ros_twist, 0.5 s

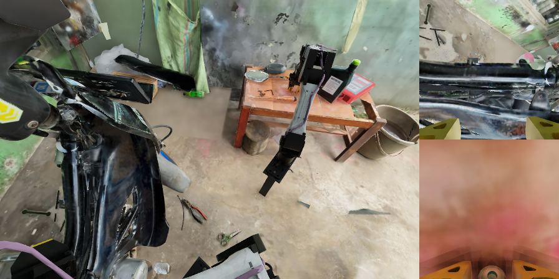R 171 -751 402, 1 -2 -100, -92 -40 -1, 24. L 188 388 784, 89 5 -45, 41 -53 74, 39. Camera -28 231 1151, 38 -45 -81, -76 -64 0

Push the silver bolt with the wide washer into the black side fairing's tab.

right_twist: {linear: {x: -0.001, y: 0.003, z: 0.005}, angular: {x: -0.04, y: -0.02, z: 0.00}}
right_gripper: {position: 0.024}
left_twist: {linear: {x: 0.000, y: 0.000, z: 0.000}, angular: {x: 0.00, y: 0.00, z: 0.00}}
left_gripper: {position: 0.040}
